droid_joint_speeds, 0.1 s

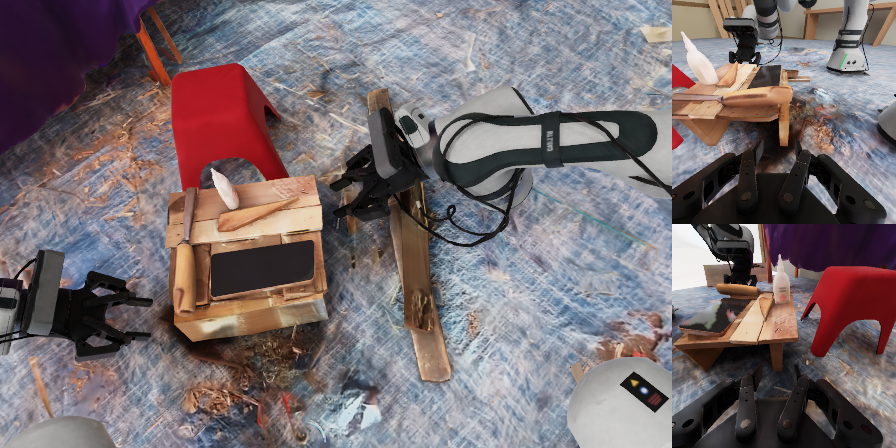R joints 121 -74 -115 -128 -20 159 -86, 518 18 86, -1 84 -54, 100 1 0, 55. L joints -67 -46 116 -142 1 123 128, 328 352 92, 2 -82 -57, -100 -3 1, 56. Camera 13 9 856, 51 2 -86, -9 -99 -8

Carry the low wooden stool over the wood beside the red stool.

[0.01, 0.03, -0.01, -0.03, 0.02, 0.05, -0.02, 0.39, -0.01, 0.00, 0.00, 0.00, -0.01, 0.01, 0.00, 0.39]
